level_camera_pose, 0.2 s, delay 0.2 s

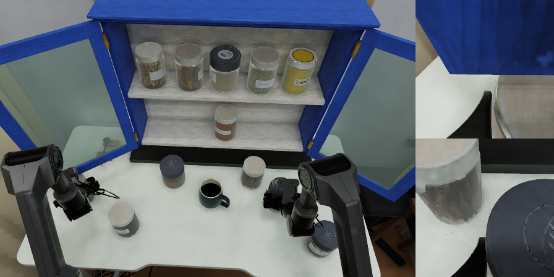R 258 895 460, 2 65 76, 100 0 -3, 85. L -454 889 481, -41 64 65, 84 0 54, 80. Camera 965, 0 79 62, 100 0 0
R565724365502565576600500497085 L386722370459564565584500554080

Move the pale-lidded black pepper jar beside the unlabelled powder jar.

R564725365503565576600500497074 L387723370460565565585500553054
